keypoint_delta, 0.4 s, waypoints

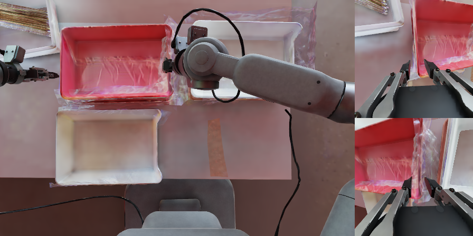R -16 775 191, -25 96 14, 97 25 1, 35. L -407 780 169, 27 95 16, 96 -27 1, 35. Camera 933, 0 100 4, 100 0 0

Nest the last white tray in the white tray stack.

R492511358485493494492501497 L476513370501496504511497504
